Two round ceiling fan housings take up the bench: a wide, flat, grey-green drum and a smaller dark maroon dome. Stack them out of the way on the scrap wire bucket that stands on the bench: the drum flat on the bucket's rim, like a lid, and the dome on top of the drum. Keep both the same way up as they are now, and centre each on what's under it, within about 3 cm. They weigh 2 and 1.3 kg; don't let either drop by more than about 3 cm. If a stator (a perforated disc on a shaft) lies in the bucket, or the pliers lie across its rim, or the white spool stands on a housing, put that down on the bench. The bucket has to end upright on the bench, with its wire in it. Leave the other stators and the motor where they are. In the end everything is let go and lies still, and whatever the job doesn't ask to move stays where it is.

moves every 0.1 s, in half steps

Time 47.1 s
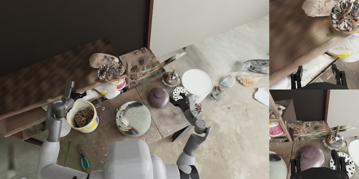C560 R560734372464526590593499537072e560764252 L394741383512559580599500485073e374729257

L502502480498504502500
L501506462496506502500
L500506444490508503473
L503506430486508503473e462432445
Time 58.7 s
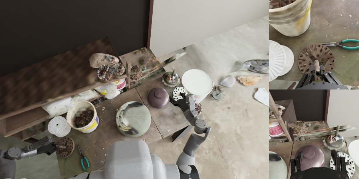C560 R560734372464526590593499537072e560764252 L363768294549581532553501416013e372674215

L497528490
L501518490
L503516490
L503518492
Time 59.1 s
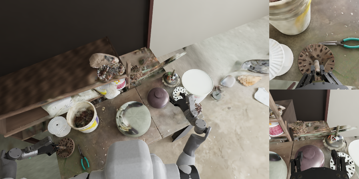C560 R560734372464526590593499537072e560764252 L363771294549581532554501416013e371675216

L501518490
L503518490
L503520492
L503518492
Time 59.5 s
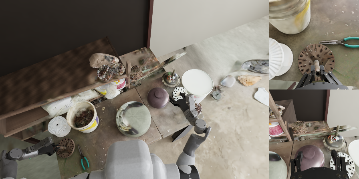C560 R560734372464526590593499537072e560764252 L362773294550580533553501415013e370676217

L503518490498498500540
L505518488496498500540e499492508
L509516483494500498540e499492508
L505512484494500500531
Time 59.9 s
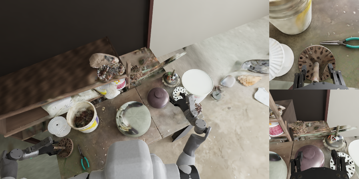C560 R560734372464526590593499537072e560764252 L362774294549580534554502416060e370675218

L503512486494498500518
L505512486494500500508
L505510488
L503506492
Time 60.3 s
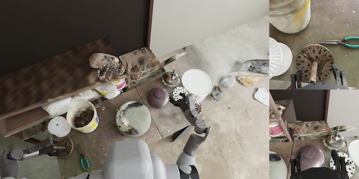C560 R560734372464526590593499537072e560764252 L363775293549581533554501416072e370675218

L502504494
L502504496
L500502498
hold
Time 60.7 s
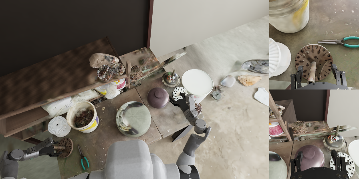C560 R560734372464526590593499537072e560764252 L363775293549581532554500416072e370675218

hold
R496506500498498504500 L496482500
R492512497496496506500 L494462498
R486520495493492510500 L492442501
R482526495493492512500 L494436502
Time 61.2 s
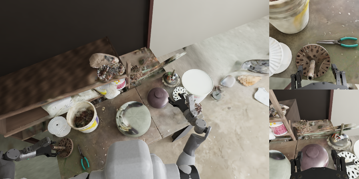C560 R557737372459526587591505541072e560764252 L362767291550581531554499416072e372673216

R481532493489492513500 L511456509506508498500
R475534490489490517500e509498489 L531478514510516497500
R477532490489492517500e509498487 L553500518514524497500
R481536491487494513500 L565514521516528497500e493502514
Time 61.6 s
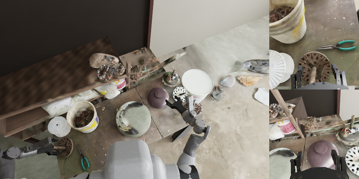C560 R553743370451528583587518545072e560764250 L369764294555578531543506410072e372672215

R484524495491494509500 L551514516510520497500e495500516
R480522494491494509500 L549518510510518499500
R479526492491496513500 L559520515516522499500
R481522493493496512500 L557520510512520497500
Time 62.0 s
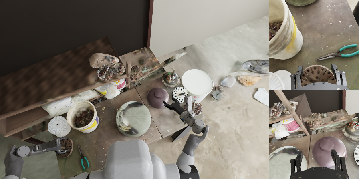C560 R550747369447528580584526547072e559764250 L379768296559575529530513406072e371673217

R481524493491496511500e505498486 L557518510514518501500
R477526490489496513500e507498486 L563520513518520503500
R483528493489496509500 L558514508514518499500
R483524493491498511500 L558514508516516501500
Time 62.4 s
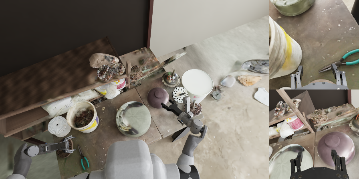C560 R545752367442529576580537547072e559764248 L391773299562573529516525404072e370675218

R477524490489498513500 L566518509522518506500
R481522493489496511500 L558512506516516501500
R481522493491496511500e505498490 L558510508516514501500
R477524490489498513500e503498486 L565516513524516506500
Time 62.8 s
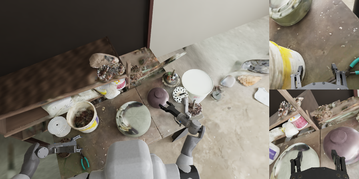C560 R541755366438528573575547546072e558764247 L402776301562572532504539408072e370677218

R483526491489498509500 L558510506518514503500
R481524491489498509500 L556508508518512505500
R475526488487498513500 L561512517523514508500
R479520490489498509500 L555508512516512503500
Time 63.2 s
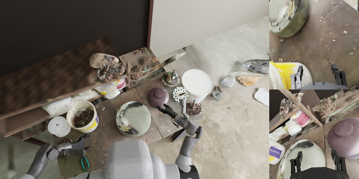C560 R537760364435529570571556542072e556764245 L413779303562570536492551415072e369679219

R481520491489498509500e505498488 L553508514518510505500
R477524488487498513500e507498486 L560510523525512508500
R485526491487498507500 L553506514516510503500
R484524493487498507500 L551506518518510505500
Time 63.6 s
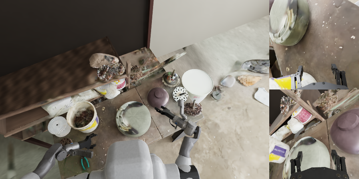C560 R533764362432530567566564538072e556764244 L423781307560568542483562424072e368682221

R478526494485498511500 L558508530527514510500
R482518499491498509500 L549502518516510503500
R484520505491498507500e518498503 L545502521518508505500
R479528506485496511500e523498512 L549506538527512512500
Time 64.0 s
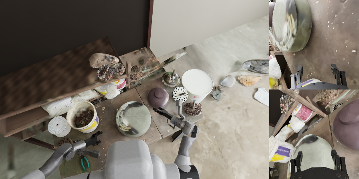C560 R530767362429530564561571534072e556764244 L431783312559565548474571435072e366686225

R488526501488496505500 L543500521516510505500
R489524511490496505500 L538498525516508505500
R486532521485494509500 L543500543527512510500
R482540525483492509500e527496542 L552496552529516510500
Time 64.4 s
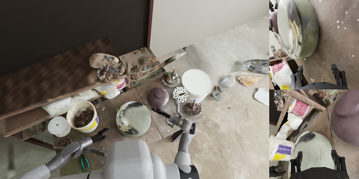C560 R527775365425532557555579528072e559764249 L441783321559560554462579453072e364693233

R482538527485492509500e531494540 L542498553527512512500
R491528517492494503500 L525496538517508507500
R491518509 L522496532514506505500
R490514505498498502500 L519500538516506507500
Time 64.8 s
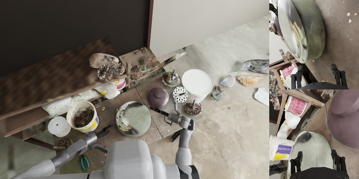C560 R525781368422533553552582525072e563763254 L447783329559556558454582466072e364700240

R488516503 L521500536514506505500
R490512503498498502500e520496506 L516498531512504505500
R492508503e524494502 L510498521508504505500
R498512498 L509502515
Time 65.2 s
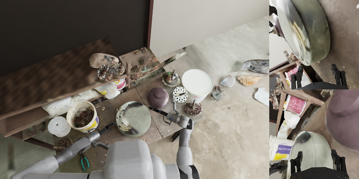C560 R523783368421533552551583525072e565763255 L450784333559555560451583473072e364704244

R496510496 L509504515504500500500
R496508498 L509504513
R496508498 L507506509502502502500
R496508498e522494498 L507506509
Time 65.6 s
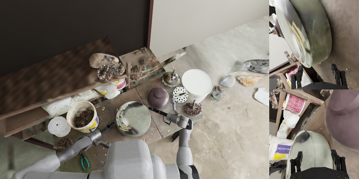C560 R523783368421533552551583525072e565763254 L452785335559554561450583475072e364706247

R494508498498500500500e526492498 L507504511
R496514496 L505502510504500500500
R498508498 L502500506
R500504498
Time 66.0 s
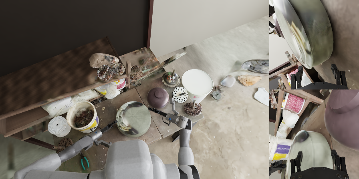C560 R522785368421533552551583524072e568762254 L453785337558553561449583476072e365707248

hold
hold
Re530490498
Re558480498
R502508496e568472501
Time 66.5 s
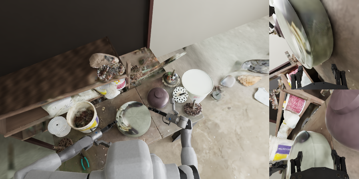C560 R521783368421532552550583525072e575760254 L453785337558553561449583476072e365707248

R500508496e570468505
R504512498e576462508
R506516498e579454512
R506512498e581448516
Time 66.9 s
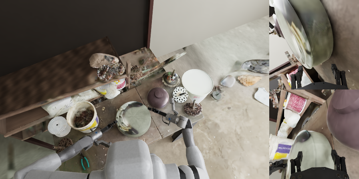C560 R521784368420532551550583526072e586754255 L453785337558553561449583476072e365707248

R506510498e579442520
R508508499e576438526
R508508499e574434530
R510510499e568430533
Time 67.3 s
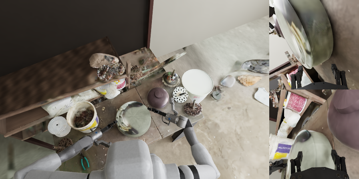C560 R520784368420532551550583526072e596747258 L453785337558553561449583476072e365707248

R510510499e563428537
R514510499e557424540
R516510501e553422544
R516508501e547420548
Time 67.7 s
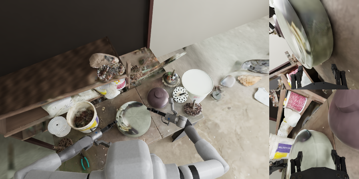C560 R519784368420533550550583526072e605735265 L453785337558553561449583476072e365707248

R520508502e540418549
R522508502e534416551
R522508502e530410558
R522508504e525402566
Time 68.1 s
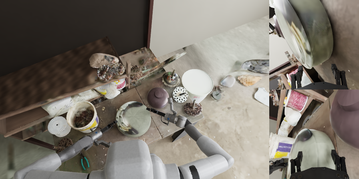C560 R518784367419532549549583526072e608728271 L453785337558553561449583476072e365707248

R530508504498506498500e522392574
R538510507498508498500e519396568
R548512508498510496500e518406556
R555514510496512496500e517414545
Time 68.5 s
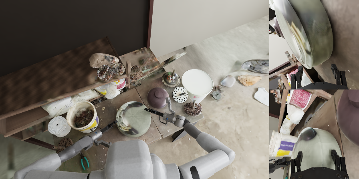C560 R514783366417531547547584528072e609723277 L453785337558553561449583476072e365707248

R561516513496514494500e516426533
R561516511496514494500
R561516511498514496500
R557514512498514496500e511454511
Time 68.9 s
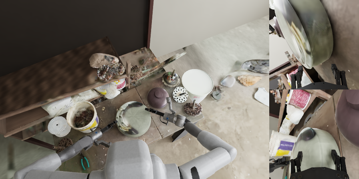C560 R515783366417532547548583528072e609719279 L453785337558553561449583476072e365707248

R551516510496514496500e511456513
R555512512498514496500
R557512512498516496500
R559516513498516496500
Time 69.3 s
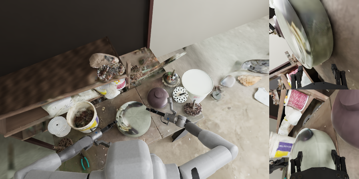C560 R518784367419533549549583526072e610716281 L453785337558553561449583476072e365707248

R536510507498510498500
R522508502
R514508499
R508506499
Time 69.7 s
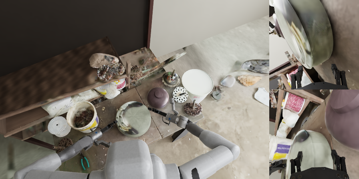C560 R521785368421534551551583524072e611714281 L453785337558553561449583476072e365707248

R504504498
hold
hold
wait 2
R490504495 L510508503
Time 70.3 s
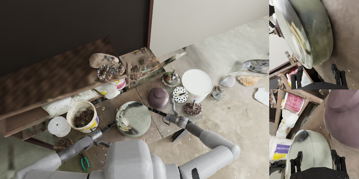C560 R522785368421534552551583524072e611714281 L453785337558553561449583476072e365708249

R481510491 L520516506498502500500
R473512486 L528512506
R471510484 L529504508
R481506489 L520498506
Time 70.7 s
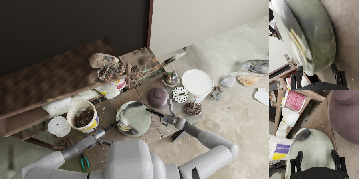C560 R517786366421533552551583524072e610715281 L458788338559554560449583476072e366711252

R489504491 L512496505
R492506493 L510496507
R492506493 L510496507
R492506493 L508496507
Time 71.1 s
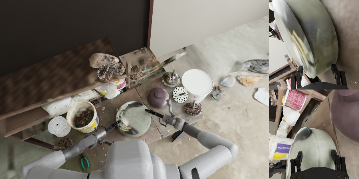C560 R516786365421533552551583524072e610715281 L459788338559554560449583476072e366712253

R492506493 L506496506
R492506493 L508494507
R492504493 L508494507
R491504491498496502500 L510492505
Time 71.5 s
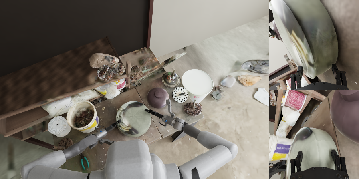C560 R515786365422533552551583524072e610715281 L460788339558555560449582475073e367712254

R489502489 L510490503
R487502487 L512488503502502498500
R483500485 L514486503
R479498484498494502500 L516484503502504496500
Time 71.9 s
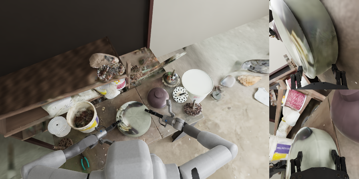C560 R515786365422533552551583524073e610715281 L460788339558555560448582475073e367712254

R477498482498494504500 L518482501504504494500
R475498480498492506500 L520480502504504494500
R475496480498492506500 L520482502504504494500
R475498480498494504500 L520482502504504494500
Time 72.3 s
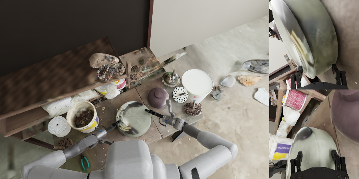C560 R515786365421533552551583524073e610716282 L460788339558554560449582476073e367712254

R475498480498494504500 L520482502502504496500
R475498480498494504500 L520482502
R475498480498494504500 L520482502502502496500
R475498480498494504500 L520482502504502494500
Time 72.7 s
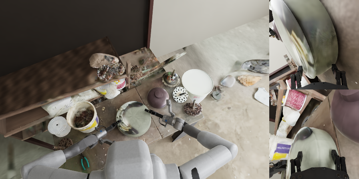C560 R515786365421533552551583524073e610716282 L460788339558555560448582475073e367712254

R475498480498494504500 L520482502504504494500
R475498480498494504500 L520482502502504494500
R473498480498494504500 L520482502502504496500
R473498480498494504500 L520482502502504496500
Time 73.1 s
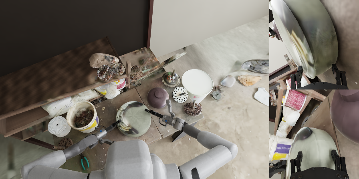C560 R515786365421533552551583524073e610716282 L460788339558555560449582475073e367712254

R475498480498494504500 L520482502502504496500
R475498480498492504500 L520482502504504494500
R475498480498492504500 L520482502504504494500
R475498480498494504500 L520482502502504496500
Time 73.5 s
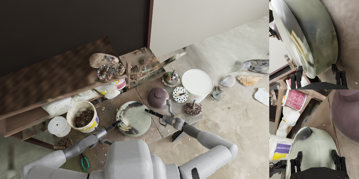C560 R515786365421533552551583524073e610716282 L460788339559554560449582476073e367712254

R473498480498494504500 L520482502
R473498480498494504500 L520482502502502494500
R475498480498494504500 L520482502504502494500
R475498480498494504500 L520482502504504496500
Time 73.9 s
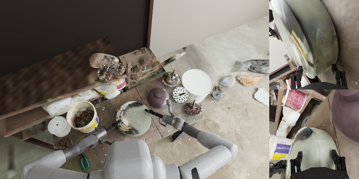C560 R515786365422533552551583524073e610716282 L460788339558554560449582476073e367712254

R474498478498494504500 L520482502502504496500
R474498478498494504500 L520482502502504494500
R475498480498492506500 L520482502502504494500
R475498480496492506500 L520482502502504496500
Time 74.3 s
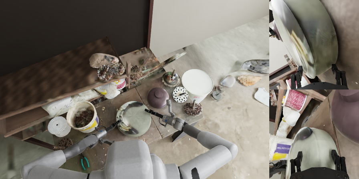C560 R515786365421533552551583524073e610716282 L460788339559554560449582476073e367712254

R474498478496494504500 L520482502502502496500
R474498478498494504500 L520482502504502494500
R474498478498492504500 L520482502504504494500
R474498478498492504500 L520482502502504496500
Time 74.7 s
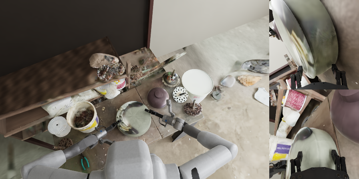C560 R515786366422533552551583524073e610716281 L460788339558554560449582476073e367712254

R474498478498492504500 L520482502502504496500
R474498478498492504500 L520482502502504494500
R474498478498492504500 L518482501502504494500
R474498478498492504500 L518482501504504496500
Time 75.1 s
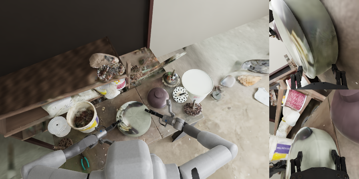C560 R515786365422533552551582524073e610716281 L460788339559554560449582476073e367712254

R474498478498494504500 L520482502504504496500
R474498478498494506500 L520482502502502494500
R468490477497492508500 L524480500502504494500
R462484477497490508500 L528476498504506494500
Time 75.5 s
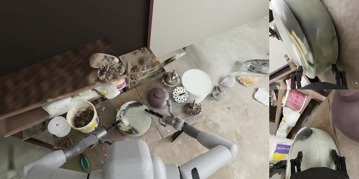C560 R515786365422533553551583524073e610716281 L460788339558554560449582476073e367712254

R454482472497488510500 L534470499505508492500
R444478466497486512500 L540466499507508490500
R439476461497484514500 L544462499507508488500
R433476457497482514500 L548460500507508488500
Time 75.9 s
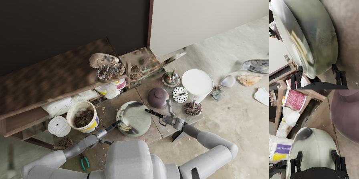C560 R515786366422533552551583524073e610716281 L460788339559554560448582476073e367712254

R433464459497484514500 L546450499507508488500
R433454459497484514500 L544440499507508488500
R427436460499484512500 L536422505507510488500
R500500500500500500500 L500500500500500500500
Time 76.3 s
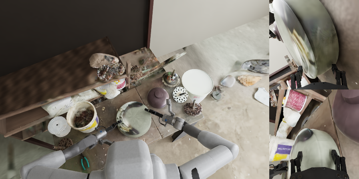C560 R514783365421533552551583523073e610714281 L460788337559555559449582475073e366712253

R500500500 L500500500
R508518499 L518502499
R500508496 L516502499
R500508496 L510500497
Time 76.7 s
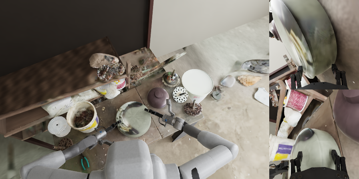C560 R515784365421533552551583523073e610715281 L460788338558555560448582475073e366712253

R508508501 L504496496e500498498
R518510503 L490492493502502498500
R522510504498498498500 L484492495
R514506501 L490496495
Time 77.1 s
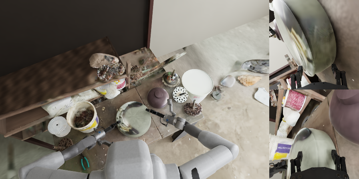C560 R517785366421534551551583523073e610715281 L458787337559554560449583476073e366710252

R512502505 L492496495
R512502505 L492494495
R516504505 L490494497
R514502505 L490492497502500498500
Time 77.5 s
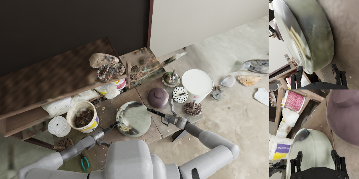C560 R519785366421534551551583523073e610714281 L456787336560554560449583476073e365709250

R514504505 L490492499
R512502505 L492496497
R508502503 L496498498
hold
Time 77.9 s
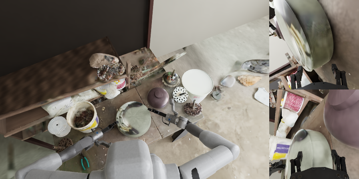C560 R521786367421534551551583523073e610714281 L455786336560553560449583477073e365708249

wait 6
R492502495 L508500503
R485504491 L514504507
R479504488 L517502509500498500500
R477504486 L515502511
